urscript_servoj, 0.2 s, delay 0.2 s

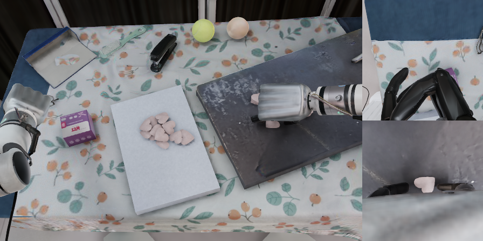R joints 67 -85 -24 -52 -113 62 8, 429 -138 38, 2 -3 -100, 9 100 -3, 44, tips -14 92 126, -24 130 141, -27 82 85, -45 82 84, -55 84 62. L joints -74 -69 29 -117 3 74 50, 371 417 105, -13 11 -99, 99 -2 -13, 52, tips 31 87 124, 48 130 135, 39 81 78, 58 80 75, 65 81 53. Camera 21 16 740, 50 8 -86, 4 -100 -7
servoj([1.1632, -1.4815, -0.4151, -0.9087, -1.9807, 1.0788, 0.1380]) # right
rq_move(138) # right
set_thumb([-0.014, 0.092, 0.126]) # right
set_index([-0.024, 0.130, 0.141]) # right
set_middle([-0.027, 0.082, 0.085]) # right
set_ring([-0.045, 0.082, 0.084]) # right
set_little([-0.055, 0.084, 0.062]) # right
servoj([-1.2940, -1.2043, 0.5106, -2.0378, 0.0513, 1.2993, 0.8704]) # left
rq_move(117) # left
set_thumb([0.031, 0.087, 0.124]) # left
set_index([0.048, 0.130, 0.135]) # left
set_middle([0.039, 0.081, 0.078]) # left
set_ring([0.058, 0.080, 0.075]) # left
set_little([0.065, 0.081, 0.053]) # left

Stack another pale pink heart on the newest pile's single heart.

servoj([1.2612, -1.3807, -0.3983, -1.0714, -1.9654, 1.0349, 0.1429]) # right
rq_move(118) # right
set_thumb([-0.014, 0.093, 0.126]) # right
set_index([-0.024, 0.129, 0.141]) # right
rq_move(106) # left
set_thumb([0.031, 0.088, 0.123]) # left
set_index([0.048, 0.129, 0.135]) # left
